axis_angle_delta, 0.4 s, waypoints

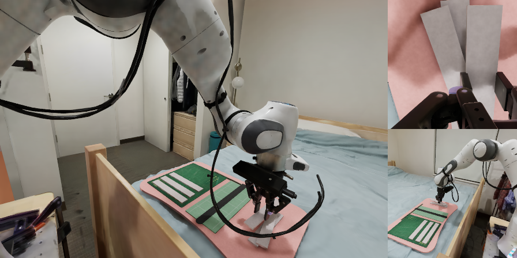R 633 -232 81, 3 0 -100, 4 100 0, 30. Camera 156 -421 458, 64 72 -26, 76 -65 7

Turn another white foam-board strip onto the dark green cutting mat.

position: -0.1 13.9 1.6; rotation: -0.02 0.03 1.00 41.3; gripper: 0.0
